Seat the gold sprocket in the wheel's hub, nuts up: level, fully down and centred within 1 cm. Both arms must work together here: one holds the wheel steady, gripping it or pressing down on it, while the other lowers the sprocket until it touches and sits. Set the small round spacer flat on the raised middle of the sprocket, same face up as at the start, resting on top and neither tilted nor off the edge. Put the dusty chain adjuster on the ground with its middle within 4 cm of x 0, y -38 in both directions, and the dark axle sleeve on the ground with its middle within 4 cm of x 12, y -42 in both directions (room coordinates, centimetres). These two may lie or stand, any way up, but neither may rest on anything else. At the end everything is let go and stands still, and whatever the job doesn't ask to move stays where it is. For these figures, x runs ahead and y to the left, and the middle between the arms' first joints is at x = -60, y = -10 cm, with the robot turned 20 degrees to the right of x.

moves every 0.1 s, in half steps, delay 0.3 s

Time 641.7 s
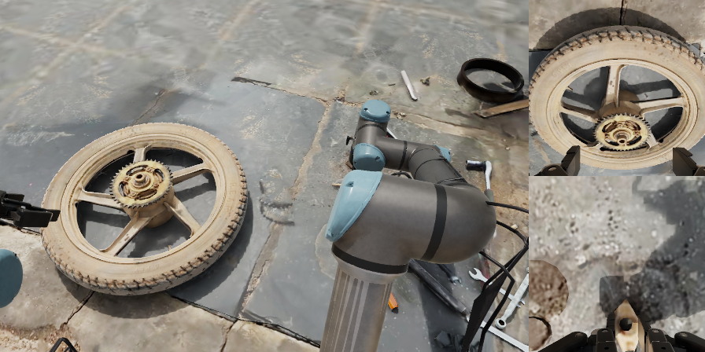C551 R573738435500600500480500402026 L390655357522582552408500539087

R333436456
R306462448
R291484443
R284496440
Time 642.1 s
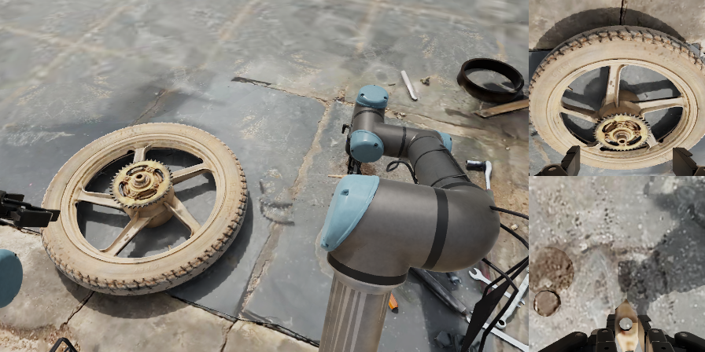C551 R566725434500600500480500402026 L390655357522582552408500539087

R303528445
R323556450
R371580463
R411596475
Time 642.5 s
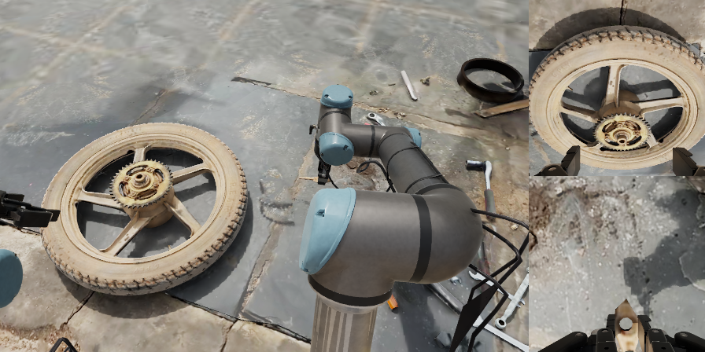C551 R542722428500600500480500402026 L390655357522582552408500539087

R448594484
R472582490
R486568493
R491556495
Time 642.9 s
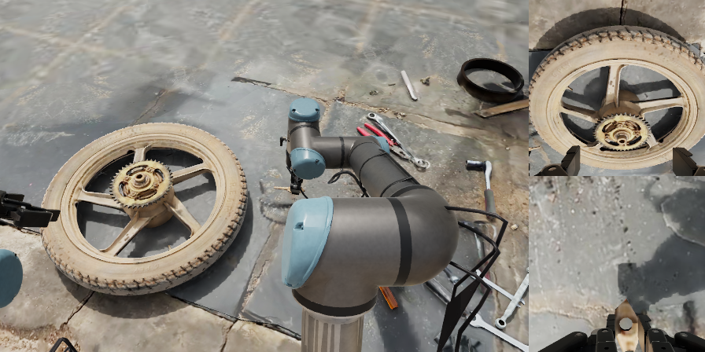C551 R525729423500600500480500402026 L390655357522582552408500539087

R495542496
R497530497
R497520497
R497514497
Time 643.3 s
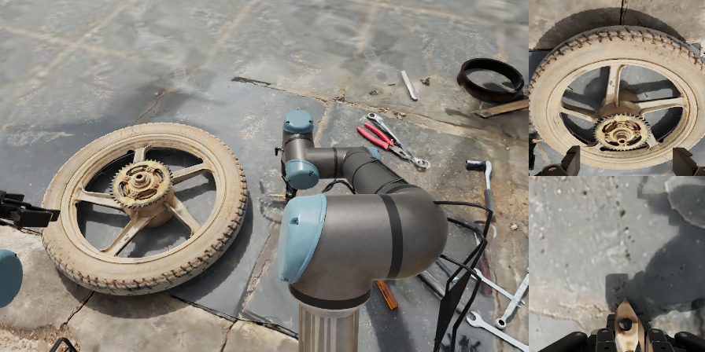C551 R523737423500600500480500402026 L390655357522582552408500539087

R497510497
R499506497
hold
hold
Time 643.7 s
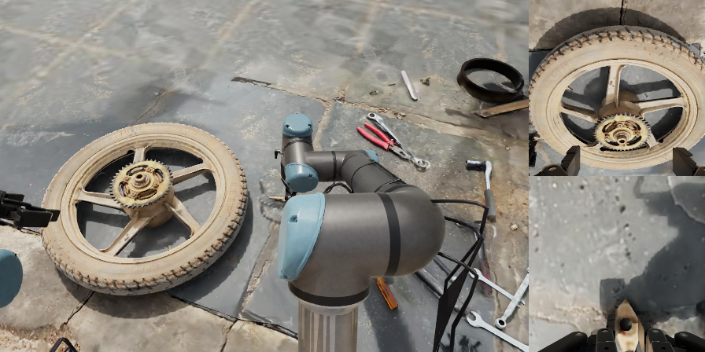C551 R523740423500600500480500402026 L390655357522582552408500539087

hold
hold
hold
hold
